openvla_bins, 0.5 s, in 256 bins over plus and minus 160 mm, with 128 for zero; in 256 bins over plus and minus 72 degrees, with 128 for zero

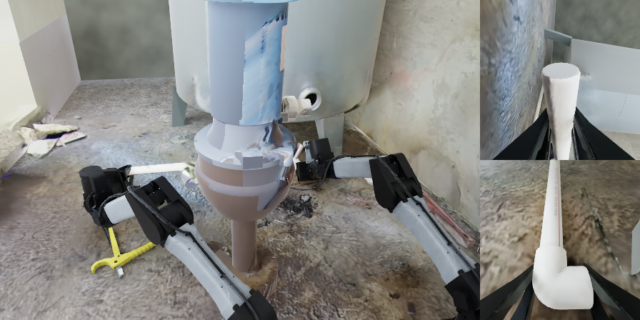R 240 42 1392, -18 7 98, 98 -9 19, 55. L -344 36 1163, 24 -47 85, -15 -88 -44, 25. Camera 748, 0 -87 -50

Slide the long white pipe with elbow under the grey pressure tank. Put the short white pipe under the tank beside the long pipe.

127 128 127 128 128 128 36 129 129 128 128 128 128 0
